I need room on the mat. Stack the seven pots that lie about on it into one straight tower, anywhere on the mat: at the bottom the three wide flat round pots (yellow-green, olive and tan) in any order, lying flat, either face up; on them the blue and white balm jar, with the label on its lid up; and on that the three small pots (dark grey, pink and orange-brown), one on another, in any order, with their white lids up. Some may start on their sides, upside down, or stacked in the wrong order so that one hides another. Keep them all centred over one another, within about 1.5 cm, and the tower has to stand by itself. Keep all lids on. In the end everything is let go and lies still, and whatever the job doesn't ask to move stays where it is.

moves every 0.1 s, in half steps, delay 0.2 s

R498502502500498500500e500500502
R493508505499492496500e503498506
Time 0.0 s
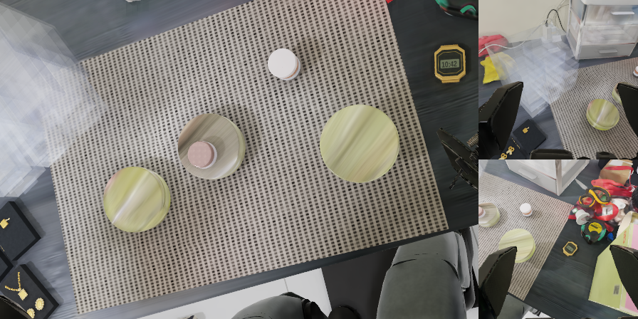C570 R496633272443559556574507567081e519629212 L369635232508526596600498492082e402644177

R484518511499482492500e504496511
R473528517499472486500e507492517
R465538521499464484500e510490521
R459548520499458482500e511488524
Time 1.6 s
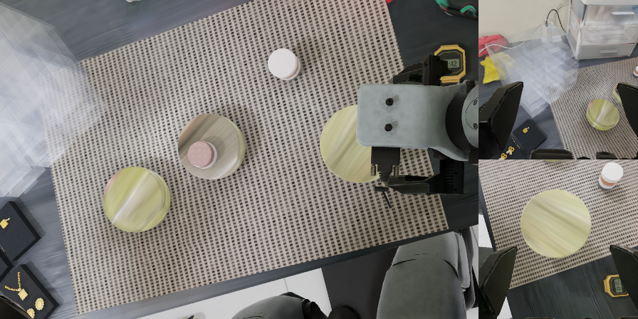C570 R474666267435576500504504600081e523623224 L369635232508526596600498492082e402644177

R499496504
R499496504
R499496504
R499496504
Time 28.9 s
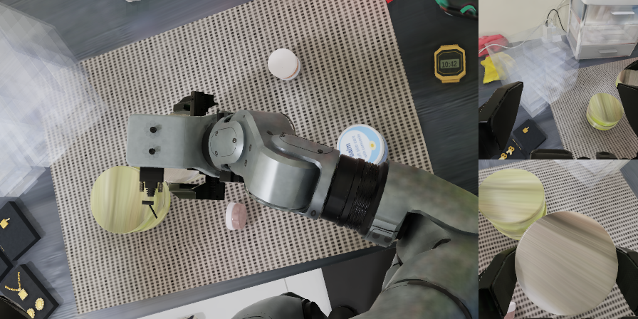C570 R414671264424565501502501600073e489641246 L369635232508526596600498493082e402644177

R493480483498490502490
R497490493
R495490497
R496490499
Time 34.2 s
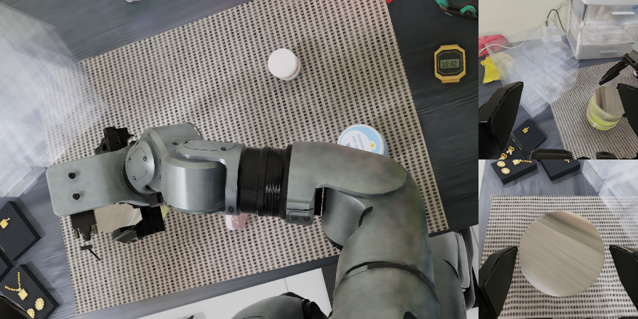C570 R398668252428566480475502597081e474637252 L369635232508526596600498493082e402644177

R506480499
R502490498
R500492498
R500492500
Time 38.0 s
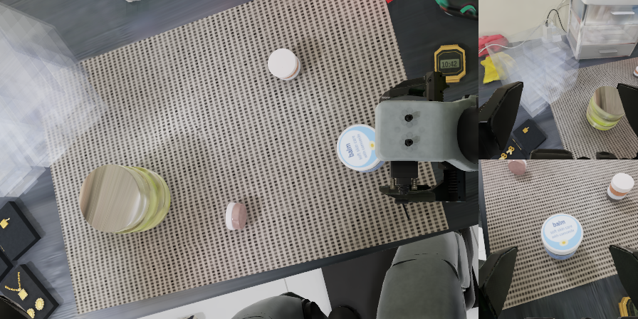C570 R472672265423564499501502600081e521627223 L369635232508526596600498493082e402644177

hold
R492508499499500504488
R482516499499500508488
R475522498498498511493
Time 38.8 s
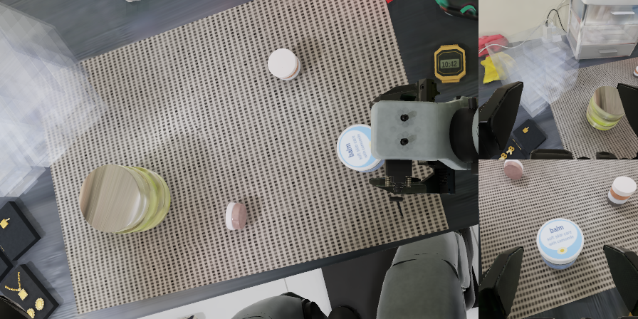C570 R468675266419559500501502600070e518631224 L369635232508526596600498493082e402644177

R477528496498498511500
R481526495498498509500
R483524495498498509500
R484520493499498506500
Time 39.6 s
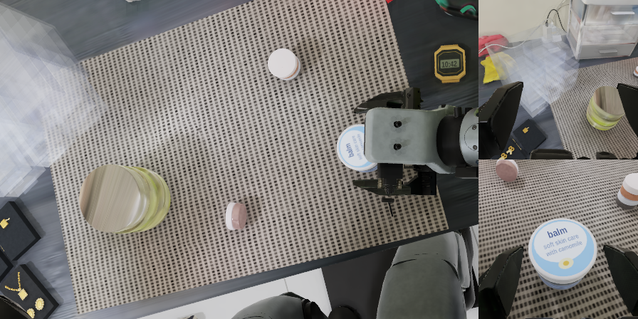C570 R463683266414551501502502600063e512637226 L369635232508526596600498493082e402644177

R493500495498498502490
R493500495498498502490
R493500495498498502490
R493488495
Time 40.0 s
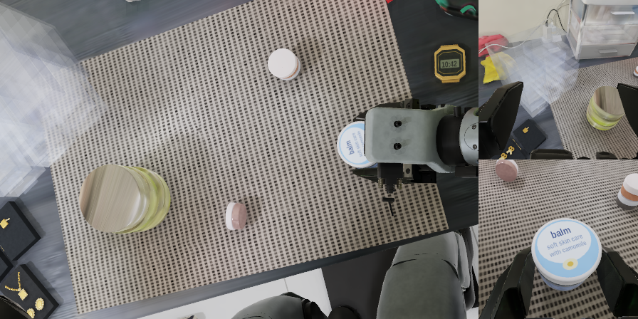C570 R463683266414550500502502600047e512637226 L369635232508526596600498493082e402644177

R493474495500496500490
R485446495500490500490
R475422497502484502490
R458408496503480504490
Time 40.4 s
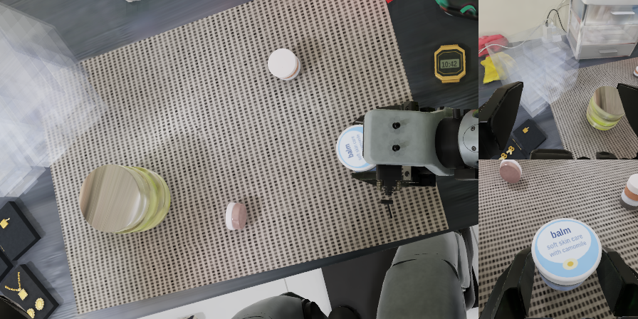C570 R463681265414551498500504600047e513636226 L369635232508526596600498493082e402644177

R446404492503478504490
R445416490503480504490
R449430489503482504490
R468458494502488502490
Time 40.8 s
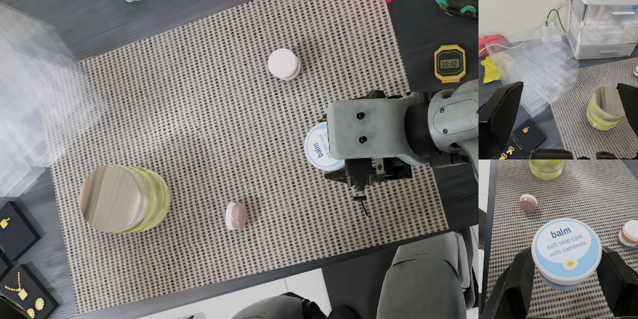C570 R456668264415551489489504599047e516632228 L369635232508526596600498493082e402644177

R485478495500494502490
R495490497
R496490499
R496490499
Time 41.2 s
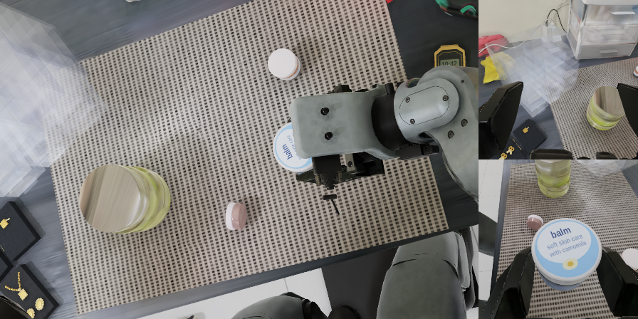C570 R452662263415550484484504599047e516631231 L369635232508526596600498493082e402644177

R496490499
R498492500
R500496502
hold
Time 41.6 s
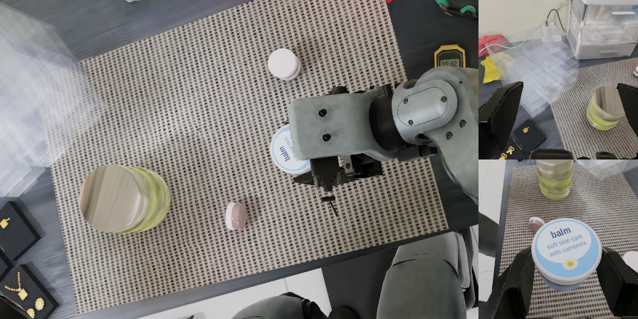C570 R451661263415550483483504598047e516631231 L369635232508526596600498493082e402644177

hold
hold
R491500504e496504503
R467500508497504505490e484514511
R433502510492508510490e466528525
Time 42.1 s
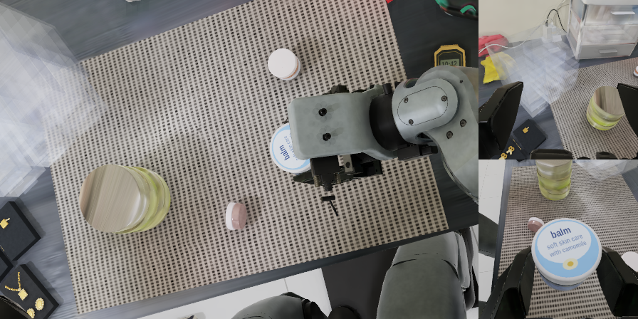C570 R451661263415550484483503599047e516632231 L369635232508526596600498493082e402644177

R398506509488508510490e446536537
R372504501485506509490e428538548
R357506488486500503490e413534555
R356508468489496494490e402524555
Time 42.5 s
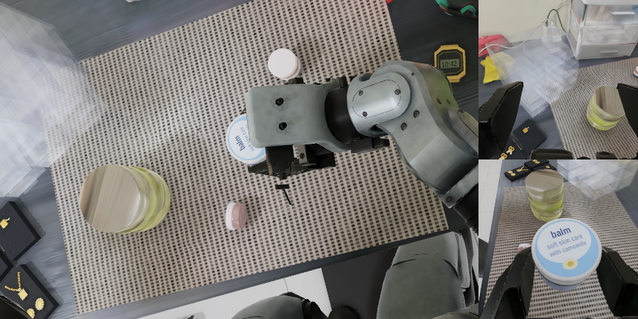C570 R437658265410542485485504599047e509636236 L369635232508526596600498493082e402644177

R361508453495490487490e400512551
R377508441503486481490e401502545
R401512439510486480490e411494535
R429514448513488481490e431490523
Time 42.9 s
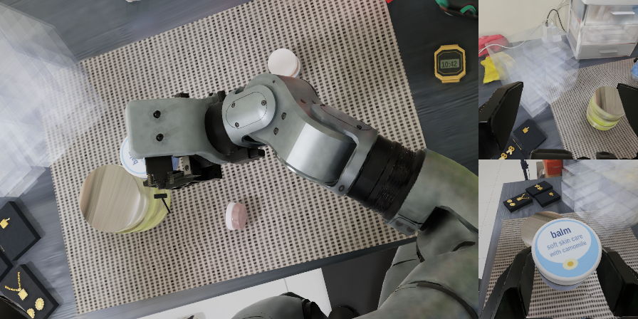C570 R411655260411540479481508598047e493640246 L369635232508526596600498493082e402644177

R459514465512492486490e456492514
R483514485506496491490e477496506
R493510495505500493490
R494506499
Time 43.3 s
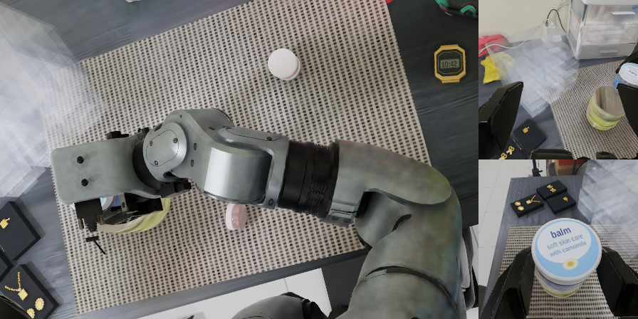C570 R400656252416549476474504597047e481639250 L369635232508526596600498493082e402644177

R494504499
R493500497
R493498497
hold
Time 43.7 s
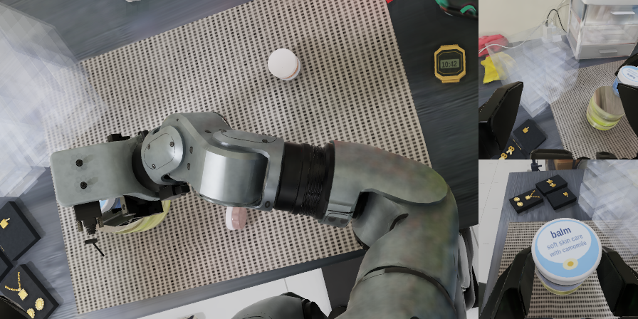C570 R400657252417551476475504597047e481639251 L369635232508526596600498493082e402644177

hold
hold
hold
hold
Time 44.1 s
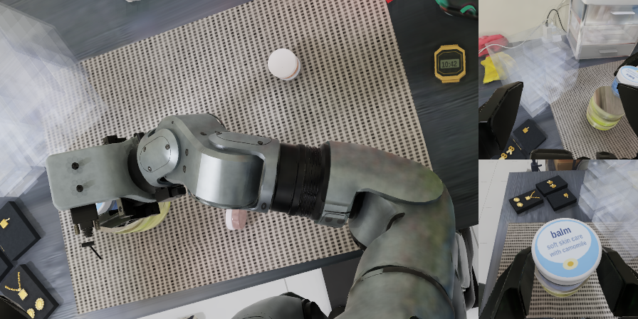C570 R399657251417551477474503597047e480638251 L369635232508526596600498493082e402644177

R490502500
R482504499
R477512498
R480518500
R488522500
R492522501
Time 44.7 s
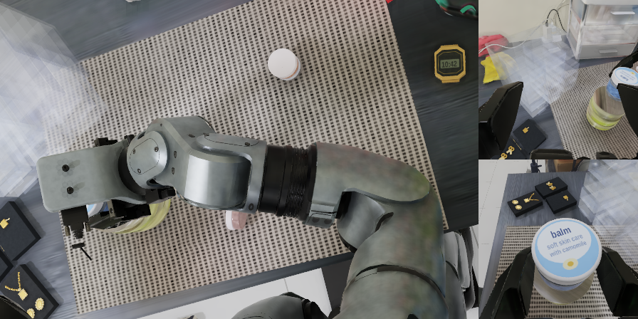C570 R396658251417551477474503597047e477638250 L369635232508526596600498493082e402644177

R496518501
R498514500
R500510500
R500508498
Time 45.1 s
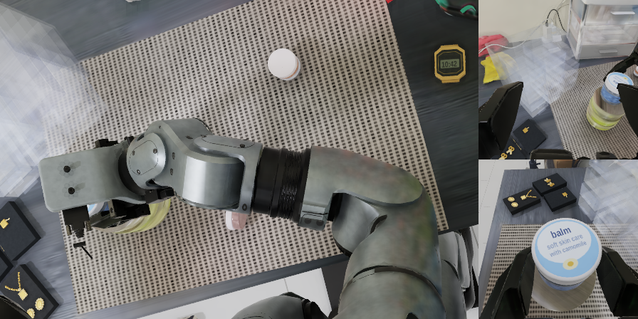C570 R394661251417552477475502597047e476639250 L369635232508526596600498493082e402644177

R501506496498498502522
R502504498498500502522
R502502498498500500515
R502506500
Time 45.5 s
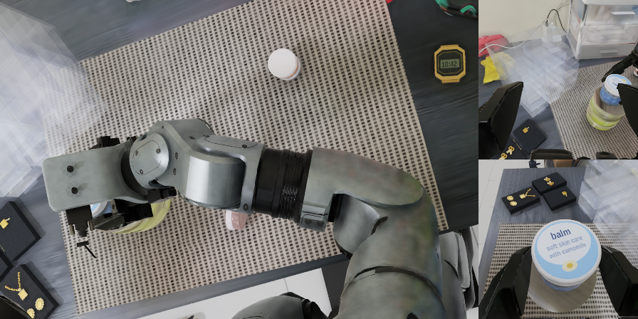C570 R394662251417551477474502597060e476639249 L369635232508526596600498493082e402644177

R502504500
R502504500
hold
R506492501
R509480502499500496500
R523456504504500487500
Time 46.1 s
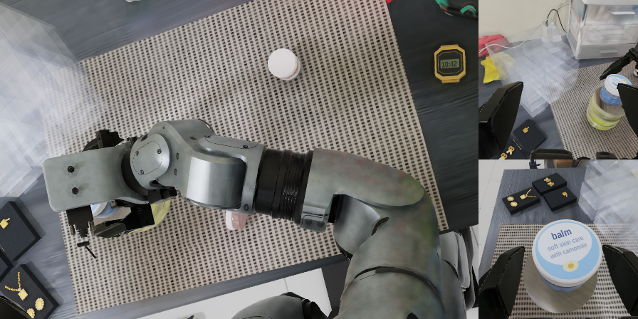C570 R394662251417551477475502597068e476639250 L369635232508526596600498493082e402644177

R534436506505498483500
R542440506506498479500
R542448506504500479500
R529468503501500486500
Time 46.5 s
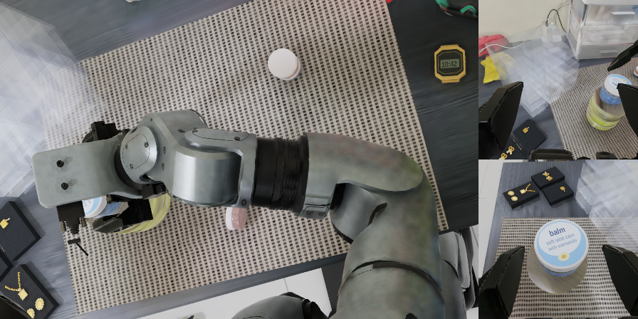C570 R398656253422559479475502597068e476636253 L369635232508526596600498493082e402644177

R514484501499500494500
R504494499
R500494502
R500494502
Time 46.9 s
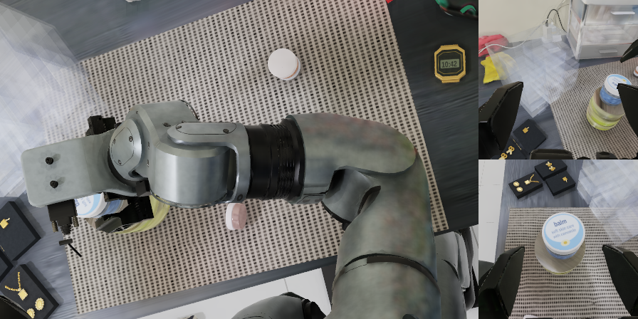C570 R402651253427565479475503597068e475632257 L369635232508526596600498493082e402644177

R500494502
R500494500
R500496500
hold
hold
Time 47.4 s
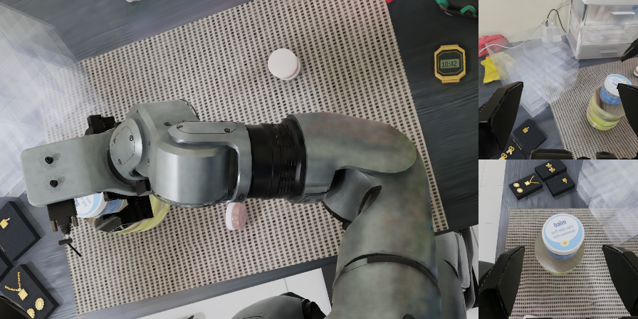C570 R403651253427565479474503597068e476632257 L369635232508526596600498493082e402644177

hold
R510508522498508500500e512504498
R538536574496528499500e543514490
R588574636493552493500e581524477
R648610674495568485500e607522462
